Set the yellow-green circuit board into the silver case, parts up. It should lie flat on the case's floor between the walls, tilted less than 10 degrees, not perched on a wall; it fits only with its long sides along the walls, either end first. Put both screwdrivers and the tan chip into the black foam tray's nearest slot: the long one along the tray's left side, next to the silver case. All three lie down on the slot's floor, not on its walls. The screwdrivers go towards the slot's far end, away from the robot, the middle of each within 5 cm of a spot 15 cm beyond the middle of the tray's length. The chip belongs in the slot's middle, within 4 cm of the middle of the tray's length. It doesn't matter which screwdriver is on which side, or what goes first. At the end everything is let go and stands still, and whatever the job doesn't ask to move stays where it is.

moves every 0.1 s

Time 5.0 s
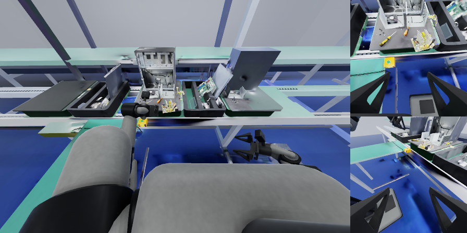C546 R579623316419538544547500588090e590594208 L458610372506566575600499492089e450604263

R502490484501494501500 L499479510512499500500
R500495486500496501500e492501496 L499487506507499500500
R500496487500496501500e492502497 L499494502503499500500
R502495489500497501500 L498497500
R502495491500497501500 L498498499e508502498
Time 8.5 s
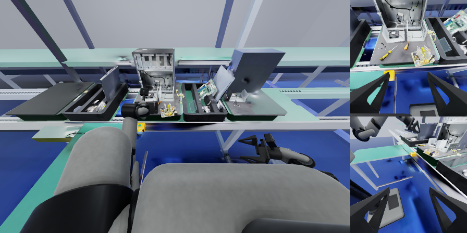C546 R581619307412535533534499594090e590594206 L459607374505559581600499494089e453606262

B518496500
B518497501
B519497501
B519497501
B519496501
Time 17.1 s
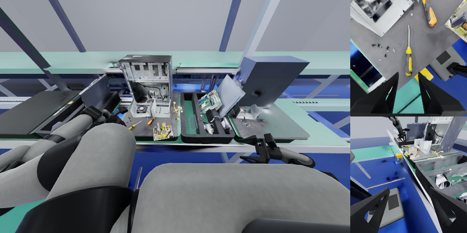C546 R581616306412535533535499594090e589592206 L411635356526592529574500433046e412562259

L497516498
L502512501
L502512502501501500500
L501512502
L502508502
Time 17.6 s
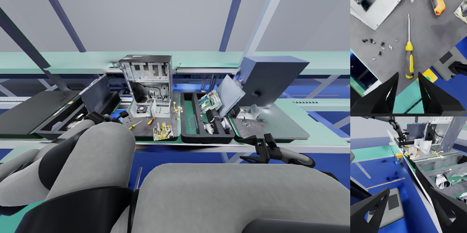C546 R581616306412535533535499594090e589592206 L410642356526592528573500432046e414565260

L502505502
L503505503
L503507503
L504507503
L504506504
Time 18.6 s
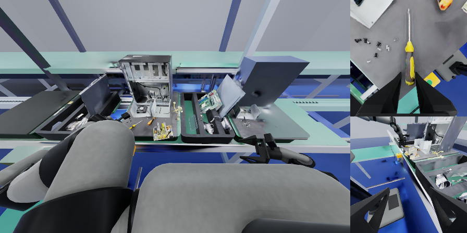C546 R581616306412535533535499594090e589592206 L411647357526592528573500432027e415568262

L502499501500500499477
L502499500500500500487
L501499500500500500487
L500499501500500500487
hold
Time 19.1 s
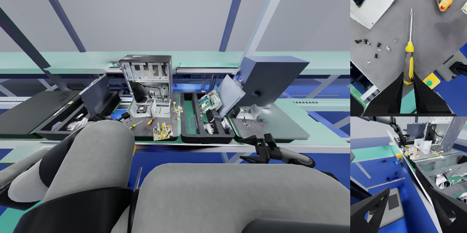C546 R581616306412535533535499594090e589592206 L411647357527592528573500432022e415568261

hold
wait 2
L501480500505500496490
L501462501509500491490
L498455500511501491490
L499461497510500492490
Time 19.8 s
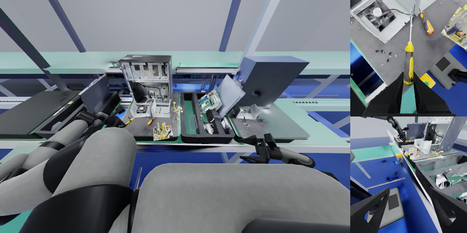C546 R581616306412535533535499594090e589592206 L412631359538583540573500432021e412565256

L517476497507496495490
L530492497503491498490
L531497497501492498490
L529497500501491498490
L531494503502489498490
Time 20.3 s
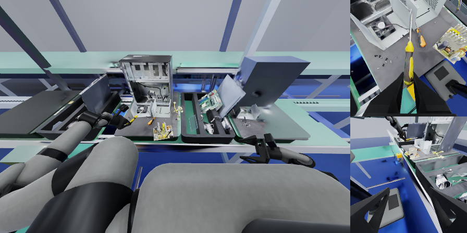C546 R581616306412535533535499594090e589592206 L424627358534580549582501443021e413570250

L538492505503490497490
L536492505503490498490
L536492505503489498490
L536491505503490498490
L536491505503490498490
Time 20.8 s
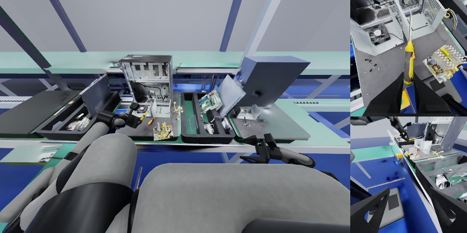C546 R581616306412535533535499594090e589592206 L442625360525577558591501460021e421582250

L536491505503490498490
L534491505503490498490
L522493504502494498490
L517493503502495498490
L515494502501495500490
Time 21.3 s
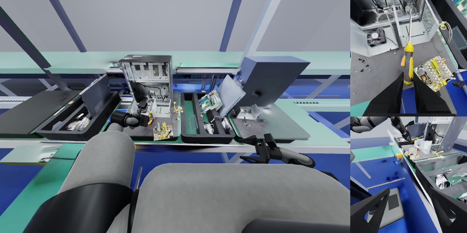C546 R581616306412535533535499594090e589592206 L455623361518575563596500472021e431593253

L519495502501496499490
L513495502502496499490
L509495502502496500490
L509496501
L507497500500497500490
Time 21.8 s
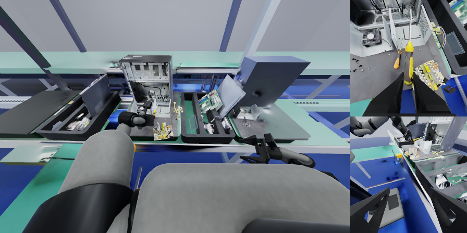C546 R581616306412535533535499594090e589592206 L461622362516574565597499477021e438598254

L505496501501497501490e515508503
L507496501501498500490
L508497501500498499490
L505498500
L501498500
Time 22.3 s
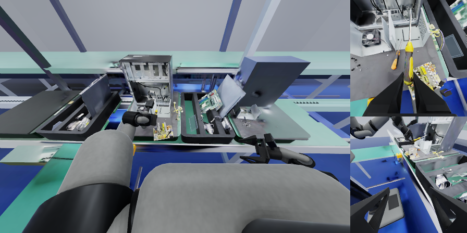C546 R581616306412535533535499594090e589592206 L464622362514574566598498480021e443600255

L498498500
L498498500
L497498500
L498498500
L499498500
L499498500
L500498500
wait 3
B504495500
B508492500
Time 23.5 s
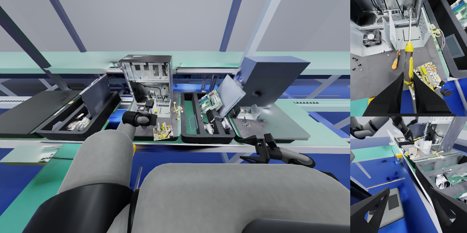C546 R581616307412535533535499594090e590592206 L464622362514574566598499481021e444600256

B511488500
B512486500
B513485500
B512485500
B513485500
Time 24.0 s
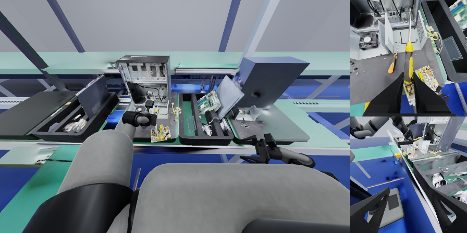C546 R581620307412535533535499594090e589595206 L464625362514574566598499481021e443604255

B513485500
B513486500
B512486500
B512486500
B512485500
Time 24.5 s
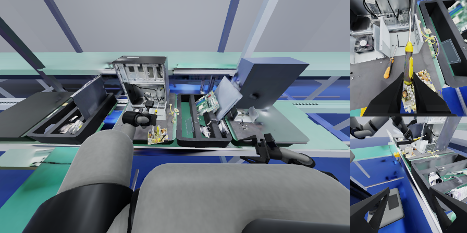C545 R579617308412535533535499594090e588593207 L463623364514574566598499481021e442602257

B512485500
B513485500
B513485500
B513486500
B512486499
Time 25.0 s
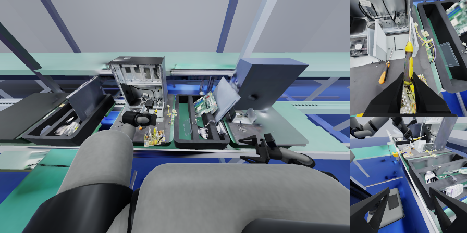C547 R582620308412535532534499594090e591595207 L464625362513574566598499482021e445604255

B512486500
B512485500
B512485500
B513485500
B513485500
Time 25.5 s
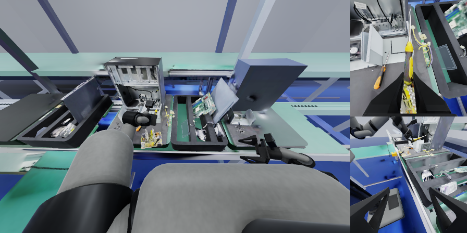C546 R578617312412535533535499594090e588593211 L461623367513574566598499481021e441601260

B513486500
B512486499
B512486499
B512485500
B513485500
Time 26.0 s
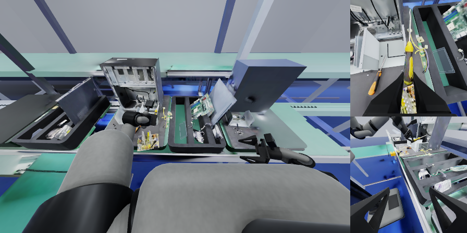C546 R582618308412535533535499594090e590593207 L465623364514574566598499481021e444602257

B513485500
B513485500
B512485500
B512486500
B512486500
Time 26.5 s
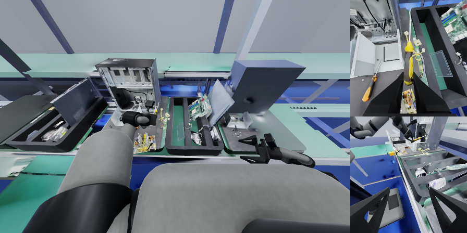C546 R582616307412535533535499594090e590592206 L465622363514574566598499480021e444601256

B513486500
B513485500
B513485500
B512485499
B512485500
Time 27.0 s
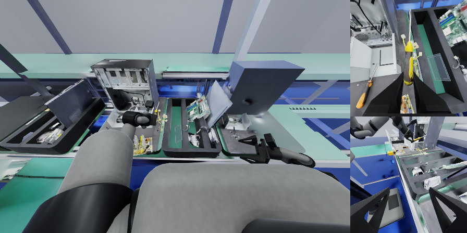C546 R580617309412535533534499594090e589592208 L463622364513574566598499481021e443601257

B512486500
B512486500
B513486500
B513485500
B513485500
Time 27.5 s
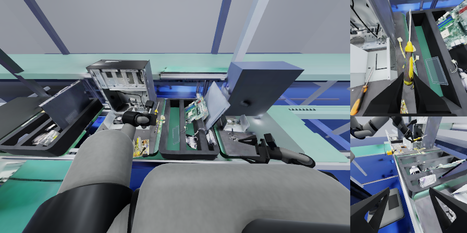C546 R581620308412535533535499594090e590595207 L464625363513574566598499481021e444604256

B513485500
B512485499
B512486499
B512486500
B512486500
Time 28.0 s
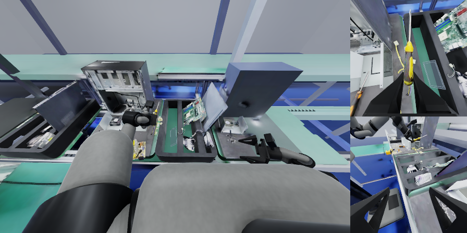C546 R579617307412535533535499594090e587593206 L462623363514574566598499481021e442602256

B513485500
B513485500
B513485500
B513485500
B512486500
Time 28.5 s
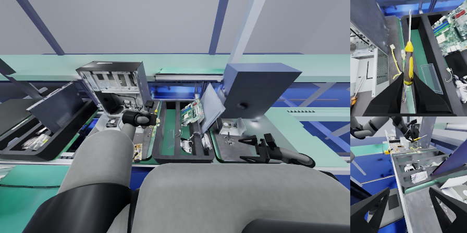C546 R581616307412535533535499594090e590592206 L464622363514574566598499481021e444601256

B512486500
B512486499
B512485499
B513485500
B513485500
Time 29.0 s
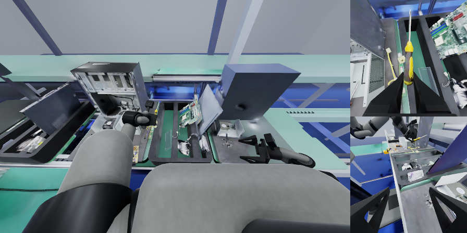C546 R581617307412535533535499594090e589593206 L464623363514574566598499481021e443602257

B513485500
B512486500
B512486500
B512486500
B512485500
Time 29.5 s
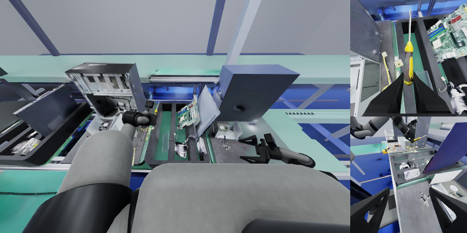C547 R580616305412535532534499594090e590591204 L463621360513574566598499481021e444600253

B513485500
B513485500
B513485500
B512486499
B512486500
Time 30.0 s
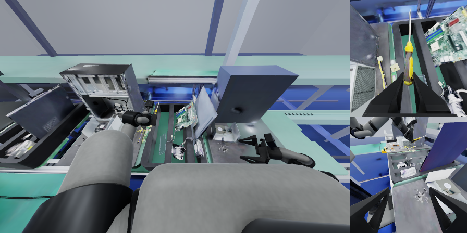C547 R581620306412535533534499594090e590595206 L464625361513574566598499481021e444604255

B512486500
B512485500
B513485500
B513485500
B513485500
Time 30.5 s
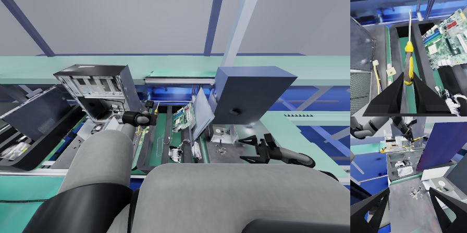C546 R579619306412535534536499593090e587595205 L462625363514574566598499480021e441603256

B513485500
B512486499
B512486499
B512486500
B512486500
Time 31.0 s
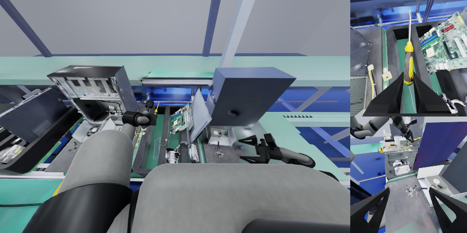C545 R581616308412535533535499594090e590591207 L464621364513574566598499481021e444600257

B513485500
B513485500
B510489500
B506493500
hold
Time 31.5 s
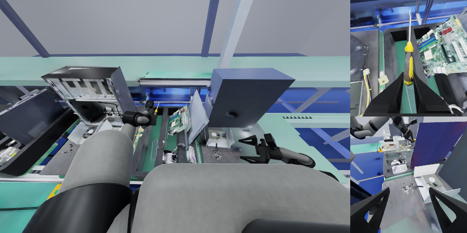C546 R579620308412535533535499594090e588595207 L462625363513574566598499481021e442604257

hold
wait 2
L498511508495498500490
L496524516490495500490
L495527519489494500490
L498523519490495499490
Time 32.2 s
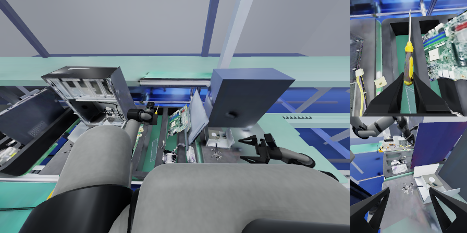C546 R579620308412535533535499594090e588595207 L460635368509581557599497488021e446603265

L498526520489495500490e523496531
L497524518490495500490e524495530
L504525516490496497490
L504529515489496498490
L502522511491496499490
